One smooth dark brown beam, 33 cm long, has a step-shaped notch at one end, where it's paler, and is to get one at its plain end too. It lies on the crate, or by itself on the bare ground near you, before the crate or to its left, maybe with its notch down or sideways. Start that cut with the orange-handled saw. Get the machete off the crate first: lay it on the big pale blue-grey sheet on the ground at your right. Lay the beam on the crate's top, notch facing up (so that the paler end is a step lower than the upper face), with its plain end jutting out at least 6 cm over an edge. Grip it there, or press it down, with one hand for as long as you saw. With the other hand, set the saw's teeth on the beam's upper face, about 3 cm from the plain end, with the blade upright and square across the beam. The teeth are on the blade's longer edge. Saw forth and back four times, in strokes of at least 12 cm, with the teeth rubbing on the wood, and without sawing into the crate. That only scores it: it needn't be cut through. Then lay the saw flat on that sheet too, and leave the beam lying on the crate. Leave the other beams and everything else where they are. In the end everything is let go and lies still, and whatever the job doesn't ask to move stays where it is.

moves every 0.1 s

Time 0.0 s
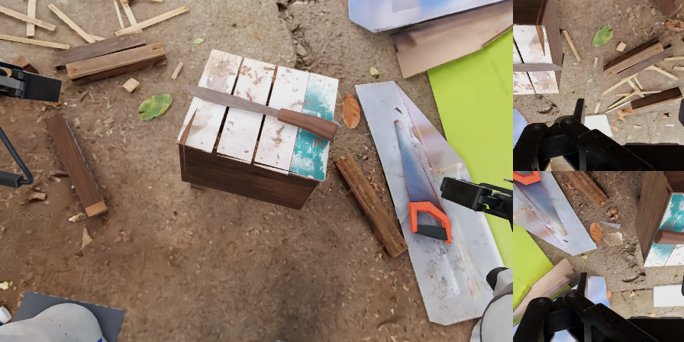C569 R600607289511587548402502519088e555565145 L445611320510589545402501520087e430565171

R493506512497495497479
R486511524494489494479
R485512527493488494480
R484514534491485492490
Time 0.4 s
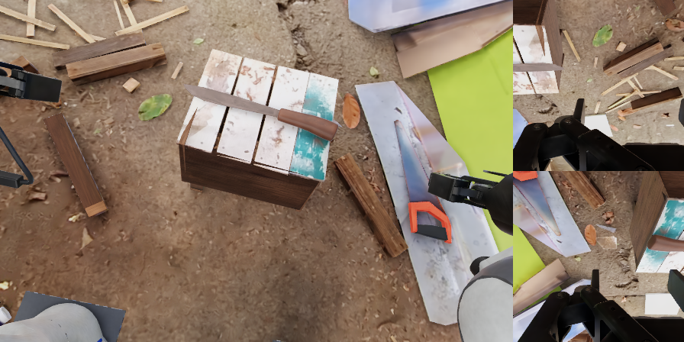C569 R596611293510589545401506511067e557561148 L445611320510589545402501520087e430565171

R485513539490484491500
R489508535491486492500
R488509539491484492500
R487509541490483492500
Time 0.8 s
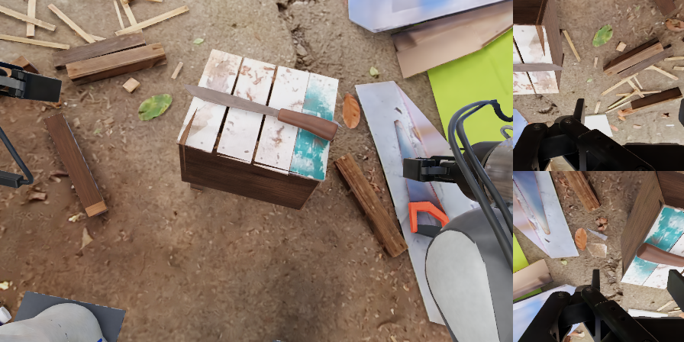C569 R591616301510592539401513496066e562553158 L445611320510589545402501520087e430565171

R490507536492485493500
R487509539491484493500
R486510541490482492500
R488508536492485493500
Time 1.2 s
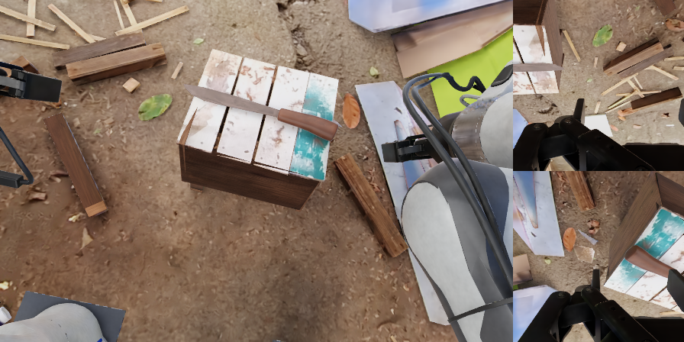C569 R586620310510594532404517480066e566545171 L445611320510589545402501520087e430565171

R486510539491484493500
R484512541491482493500
R487509536492484494500
R485511538491483494500
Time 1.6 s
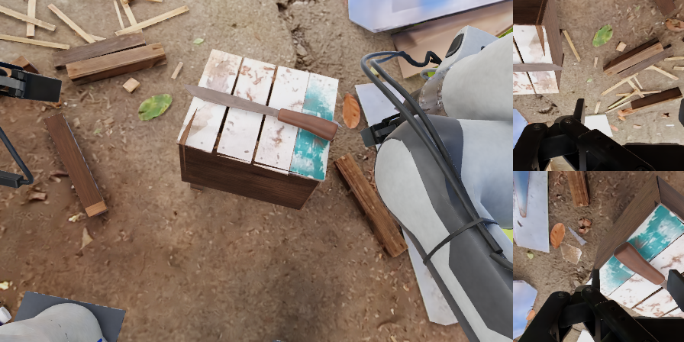C569 R581624318510596527408519465066e568541183 L445611320510589545402501520087e430565171

R483512540490482494500
R485510534491484495500
R483512535490483495500
R481514535490482495500
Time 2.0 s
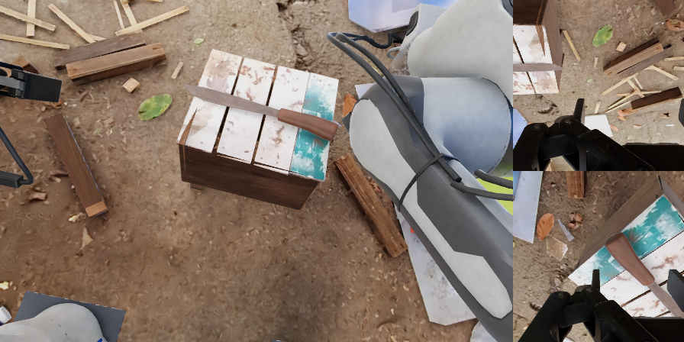C569 R574629328509597520417519448066e569539198 L445611320510589545402501520087e430565171

R484511530491485495500
R481513531490484495500
R479515532489482495500
R483512528491484496500
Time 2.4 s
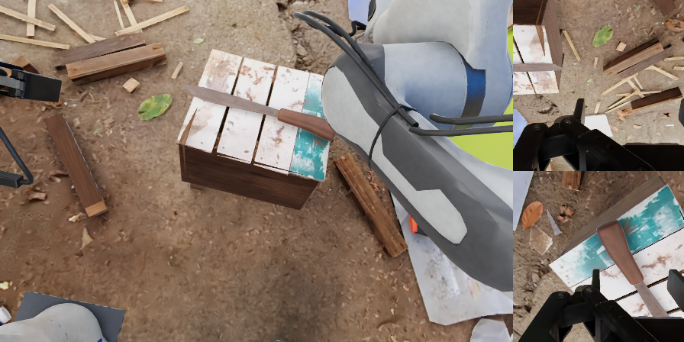C569 R568634335510598514425517436066e568538210 L445611320510589545402501520087e430565171

R480515529491483497500
R477517528490481497500
R480513524491484497500
R475516524490483498500
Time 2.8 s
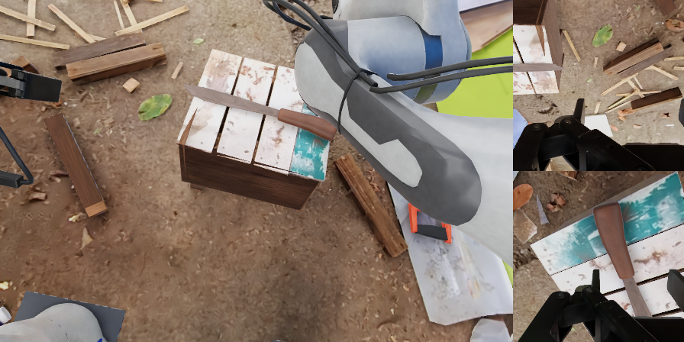C569 R561641342510599507439512422066e567541223 L445611320510589545402501520087e430565171

R473519523490482498500
R477515520491484498500
R476518520491483499500
R477519520491483499500
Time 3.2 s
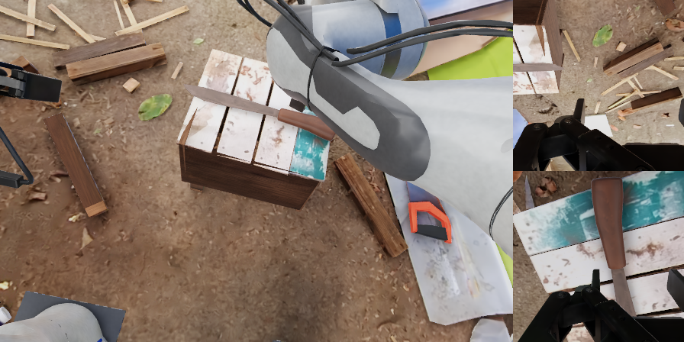C569 R553648346510600501452505412066e565544233 L445611320510589545402501520087e430565171

R478518519491484500500
R483518516493487500500
R488516513494490500500
R493514510495493500500
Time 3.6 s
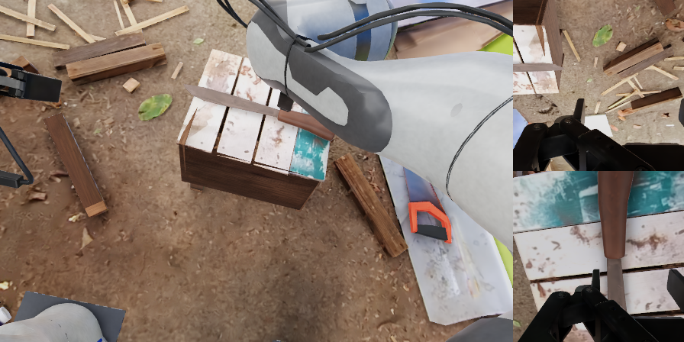C569 R548655349510599496463500407066e564547241 L445611320510589545402501520087e430565171

R495510508496494500500
R496507507497495500500
R496505506498496500500
R496504506498496500500
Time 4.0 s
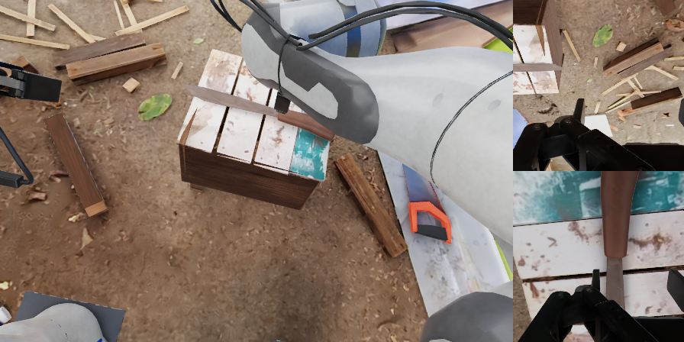C569 R547659350510599493466497406066e563549245 L445611320510589545402501520087e430565171

R496504506498496500500
R496504507498496500500
R497502507499496500500
R498500506499497500500
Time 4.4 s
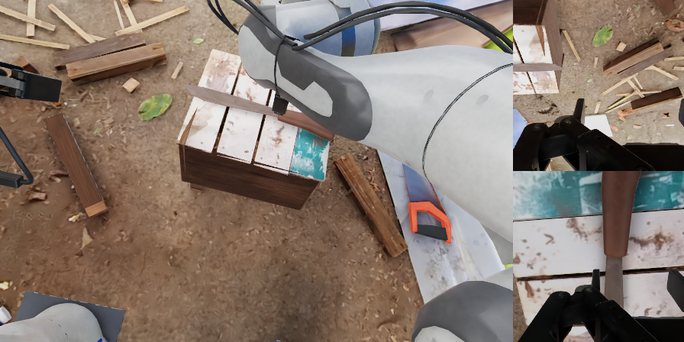C569 R546661350510599492469496405066e563550246 L445611320510589545402501520087e430565171

R499497506
R499496506
R499495506
R499496505
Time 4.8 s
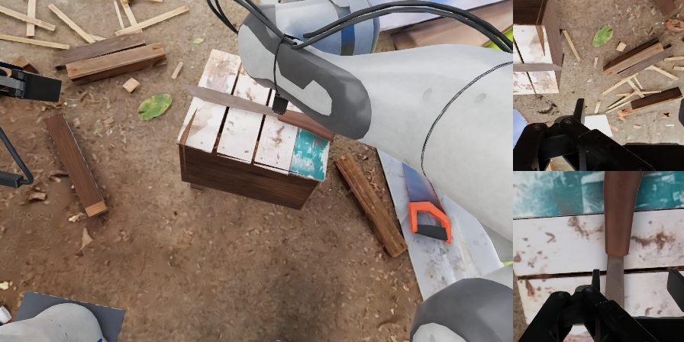C569 R546661351510599493469496405066e563550247 L445611320510589545402501520087e430565171

R499497504
R500498502
hold
hold
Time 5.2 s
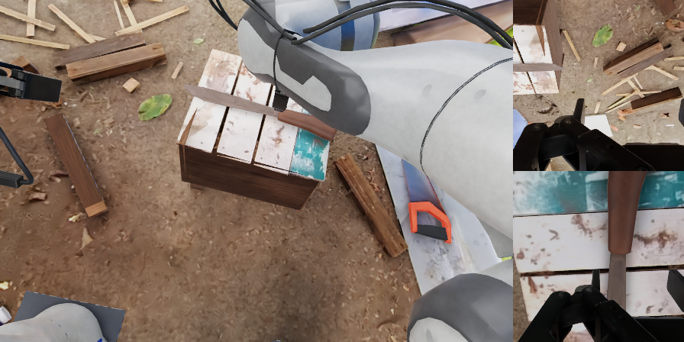C569 R546660351510599492470495405066e563551247 L445611320510589545402501520087e430565171

hold
hold
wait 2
R502515499
R503527499
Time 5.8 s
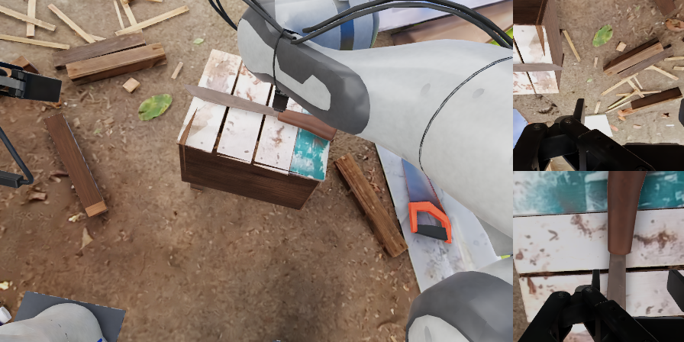C569 R546661351510599491470495405066e563551248 L445611320510589545402501520087e430565171

R504536499500501499500
R505532500
R506529500
R506524500503502499500
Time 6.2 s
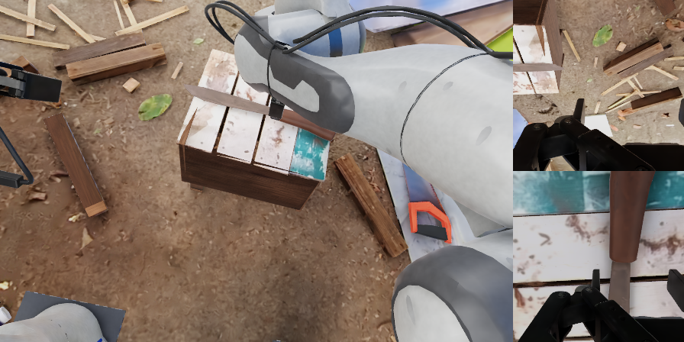C569 R546670351510599489471493405066e563554252 L445611320510589545402501520087e430565171

R506520499503502499500
R506518498503502499500
R505515498503502499500
R505514498503502499500
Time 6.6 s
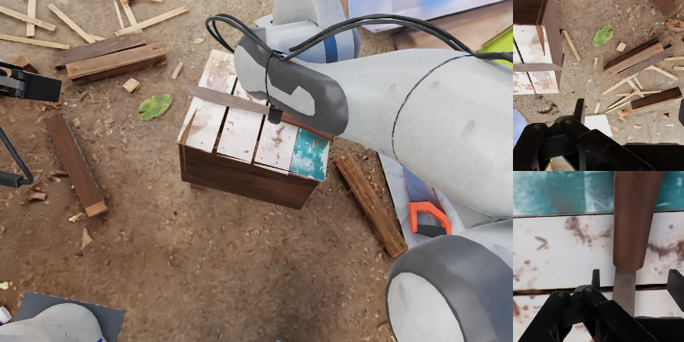C569 R546675351510599490472493404066e563555254 L445611320510589545402501520087e430565171

R505513498503502500500
R505512498503503500500
R505512497503503500500
R505510497503503499500
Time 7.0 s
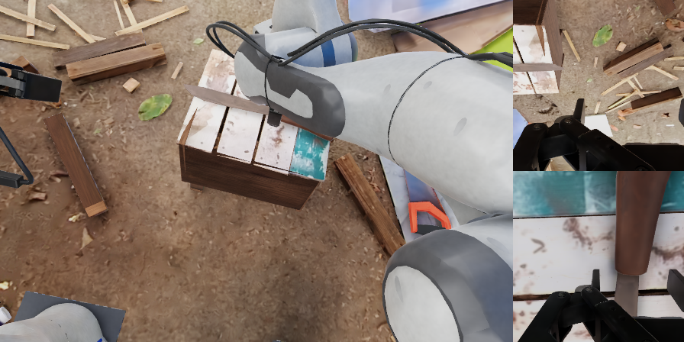C569 R547678351510599490472493404066e562556255 L445611320510589545402501520087e430565171

R505508498503503499500
R504505498503503499500
R504503498503503499500
R504503498503503500500
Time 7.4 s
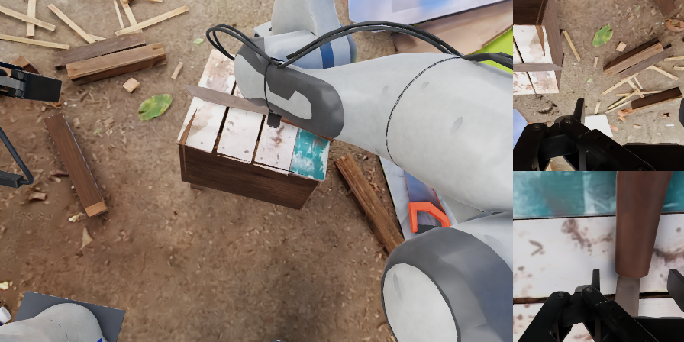C569 R547679351510599490471493404066e562556255 L445611320510589545402501520087e430565171

R504502498503502500500
R504502497
R503500497
R502497497
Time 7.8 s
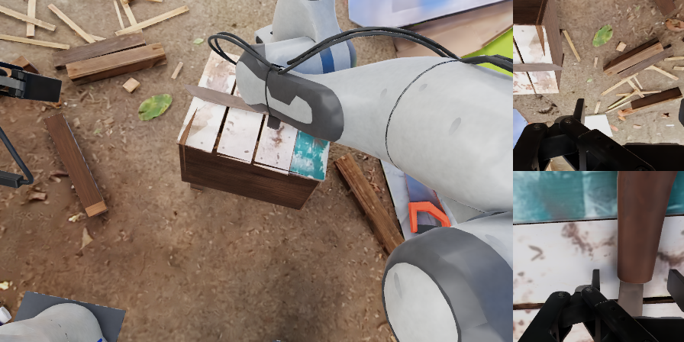C569 R548681351510599492470495405066e563556255 L445611320510589545402501520087e430565171

R501496498
R501495498
R500497499
hold
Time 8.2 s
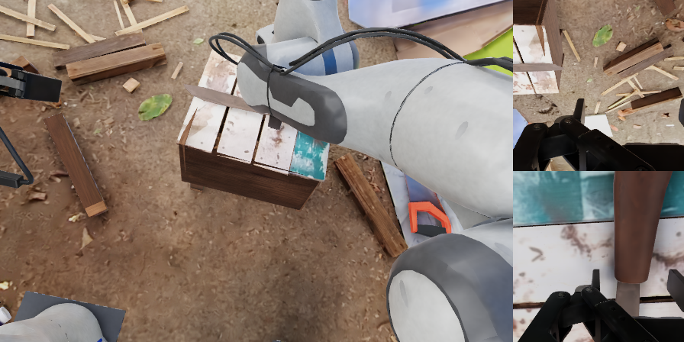C569 R548679350510599492470496405066e563555254 L445611320510589545402501520087e430565171

hold
hold
hold
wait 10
R500501501500500500460
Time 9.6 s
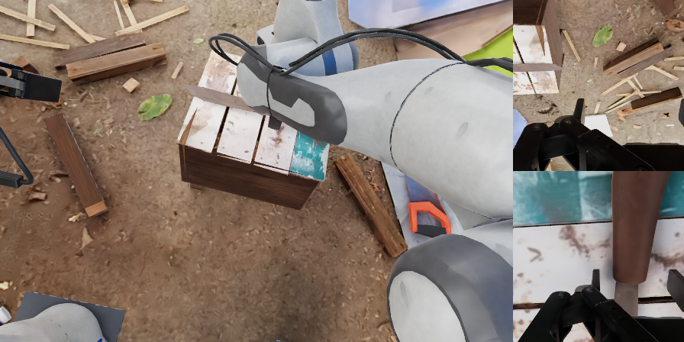C569 R548680350510599492470496405065e563555254 L445611320510589545402501520087e430565171

R500500501500500500460
R500500502500500500460
R500500502500500500460
R500500502500500500460
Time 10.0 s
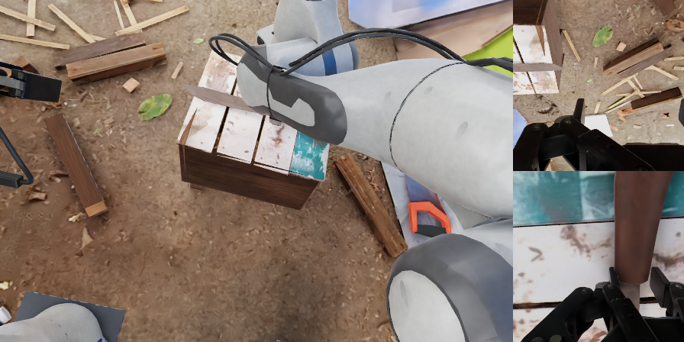C569 R548679351510599493470496405034e563555254 L445611320510589545402501520087e430565171

R500500501499500500464
R499501499499500500470
R499501499499500500470
R499501499499500500470
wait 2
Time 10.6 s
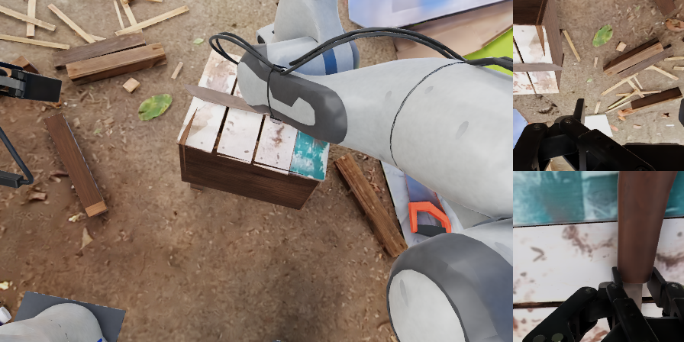C569 R548679351510599493470496405031e563555254 L445611320510589545402501520087e430565171

hold
hold
hold
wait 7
R500477499500502500490
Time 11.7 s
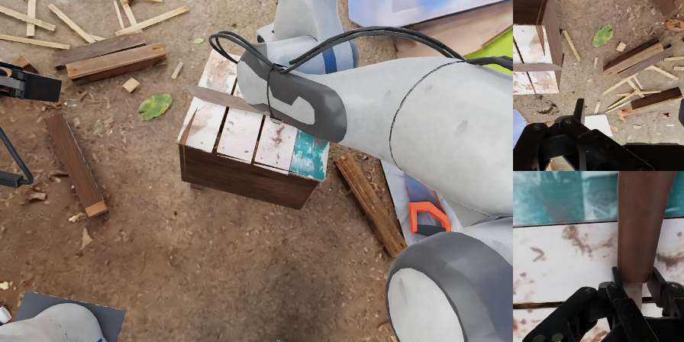C569 R548679351511599492470495405031e563555254 L445611320510589545402501520087e430565171

R501453498501504500490
R516437494502509499490
R531425491505514500490
R529436491505512500490
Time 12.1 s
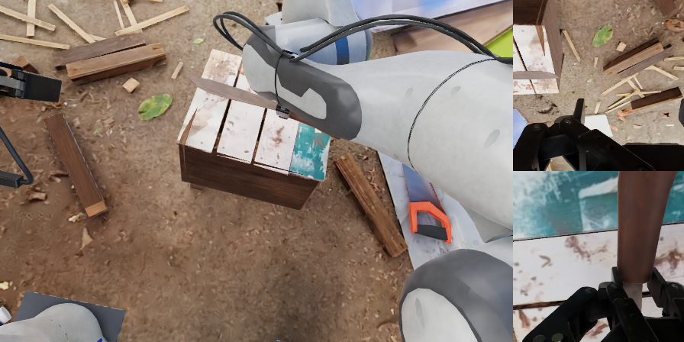C569 R552669350512599490464495407031e564553250 L445611320510589545402501520087e430565171

R535450487505512501490
R537464481505511501490
R541472478505512501490
R534477480504510501490
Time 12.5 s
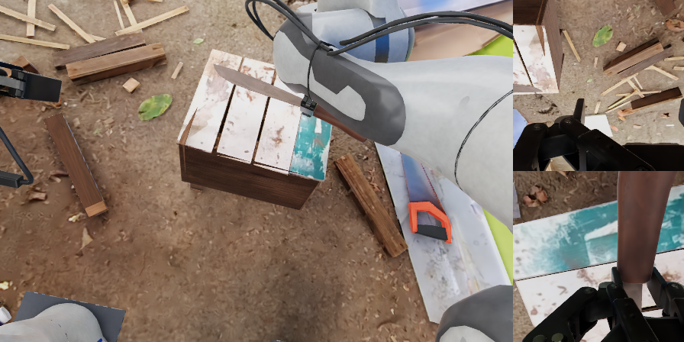C569 R563661347512599491455497411031e567548243 L445611320510589545402501520087e430565171

R535476480505510501490
R536476481506511501490
R540476480507512501490
R533477483507510501490
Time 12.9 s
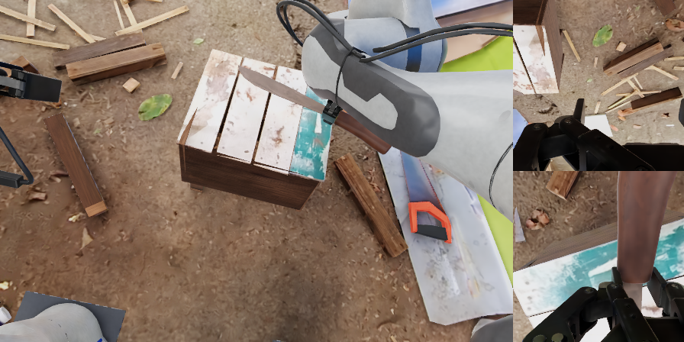C569 R574659342512599490448498415031e569546238 L445611320510589545402501520087e430565171

R535479483507510501490
R536480482508510501490
R540480481508511501490
R533481484508510501490
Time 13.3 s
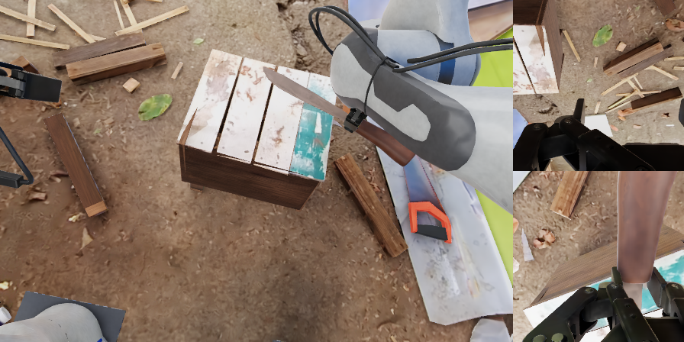C569 R585657337512599491441499419031e571544234 L445611320510589545402501520087e430565171

R535481484508510501490
R536482484508510501490
R540483483508511501490
R533483485508510501490
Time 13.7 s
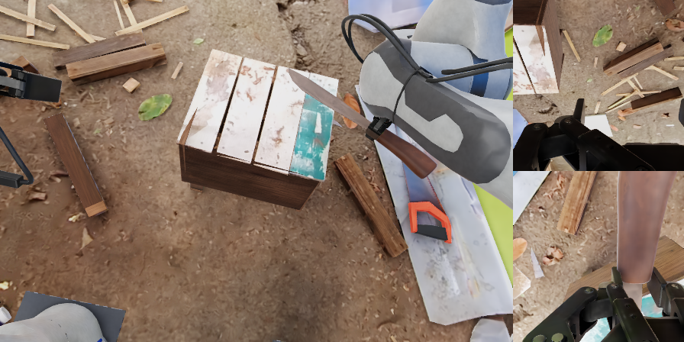C569 R596656333511599491434501425031e573543230 L445611320510589545402501520087e430565171

R534484485508510501490
R535484484508510501490
R540484483508511501490
R532484486508509500490
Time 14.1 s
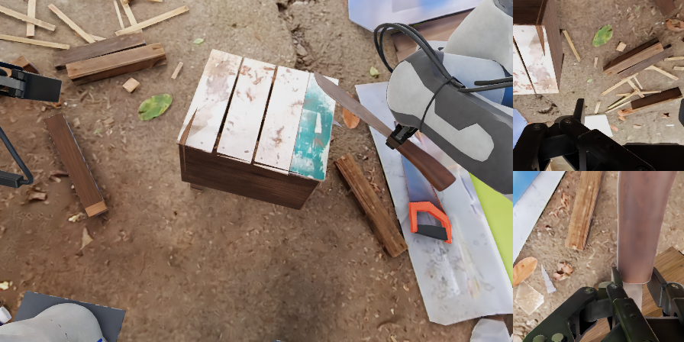C569 R608656328511599492428502431031e575542227 L445611320510589545402501520087e430565171

R534484486508509500490
R535484485508509500490
R540484484508510500490
R534485486508509500490
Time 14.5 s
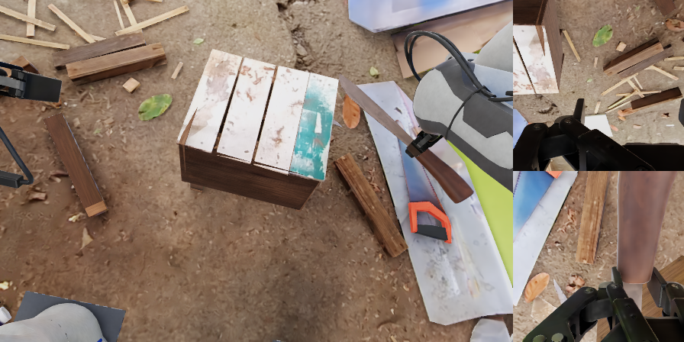C569 R617656325510599493423503437031e576541225 L445611320510589545402501520087e430565171

R535485486508509500490
R536485485508509500490
R540485484508510500490
R533485487508508500490
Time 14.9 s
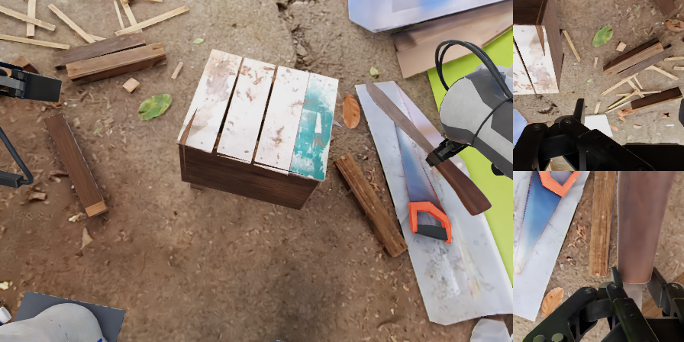C569 R630656319510599494416505445031e578541224 L445611320510589545402501520087e430565171

R534485487508508500490
R536485487508508500490
R540486486508509500490
R533486489508507500490
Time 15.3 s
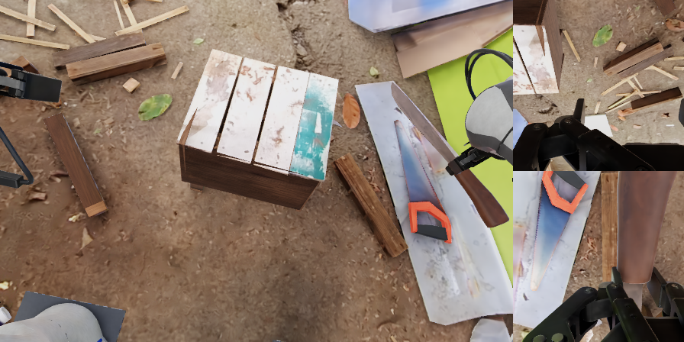C569 R639655315510599495412506452031e580541223 L445611320510589545402501520087e430565171

R535487489508507500490
R537487490508507501490
R542487489508508501490
R537488492507507500490
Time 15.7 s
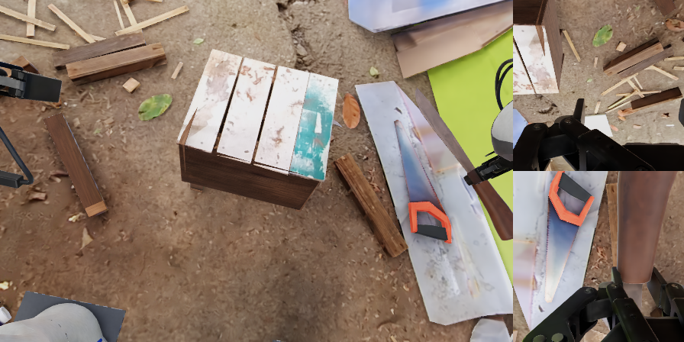C569 R651655309509600496408507461031e582541223 L445611320510589545402501520087e430565171

R540488494507507499490
R543488495507508499490
R548488494508508499490
R541488496507507499490
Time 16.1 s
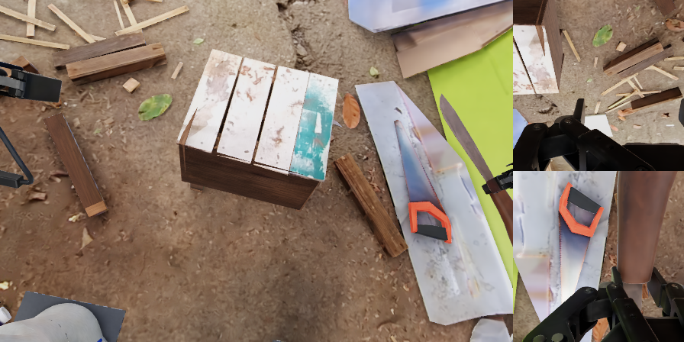C569 R661655305509600498405508469031e584542223 L445611320510589545402501520087e430565171

R543489495507507499490
R545490495507508499490
R550491494507508499490
R543491496506507499490
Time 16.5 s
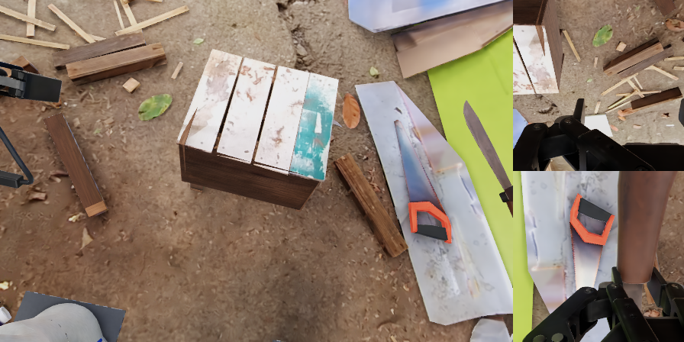C569 R672656300508600499403507477031e587543226 L445611320510589545402501520087e430565171

R545492495506505498490
R547494495505503498490
R551495493505502498490
R544493495505501498490
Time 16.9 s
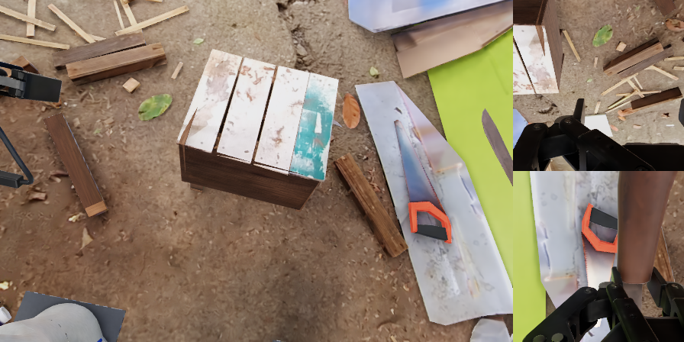C569 R682658297507600499402507481031e591546229 L445611320510589545402501520087e430565171

R546495495505501498490
R547497495505500497490
R552500493505500497490
R545497495504500497490
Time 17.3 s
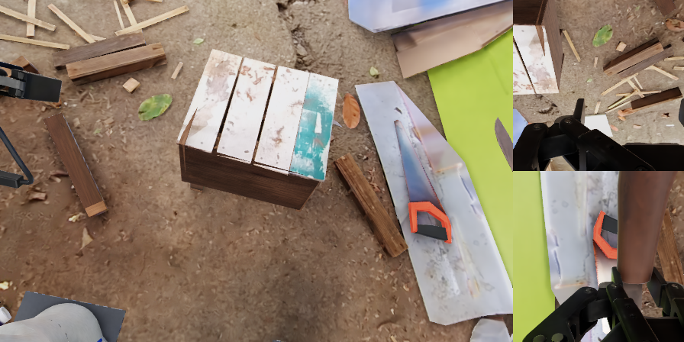C569 R691661293507600500402507481031e596548233 L445611320510589545402501520087e430565171

R546501494504500497490
R547503494504500497490
R550506493504500497490
R544502495504500496490
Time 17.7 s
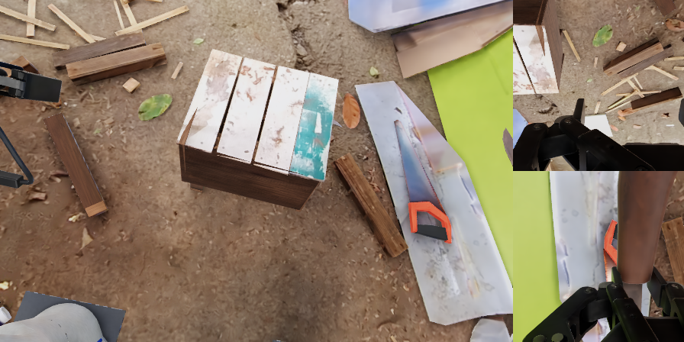C569 R701667290506600500402506482031e602553237 L445611320510589545402501520087e430565171

R544506495504500496490
R543510496504499496490
R545514496504499497490
R539509498504500496490
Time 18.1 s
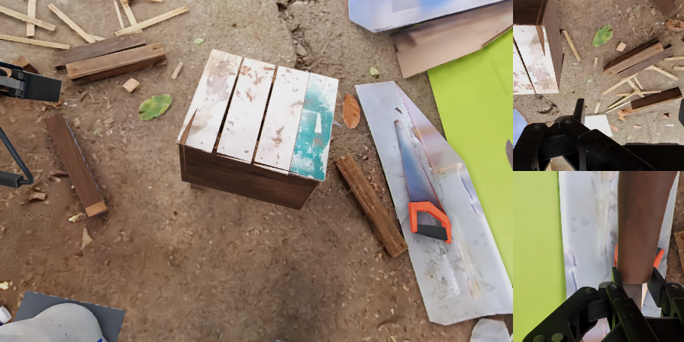C569 R711675286506600500402506481031e609559240 L445611320510589545402501520087e430565171

R538513498504500496490
R536516499504500496490
R537520499505500496490
R533513500504500496490
